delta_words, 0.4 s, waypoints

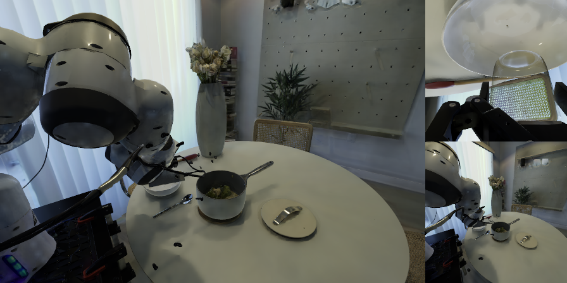R -244 492 807, -24 71 66, -94 -1 -33, 71. Camera 603, 0 40 92, 100 1 0

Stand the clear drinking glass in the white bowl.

R down 1 away 1 tipaway 1 open 1
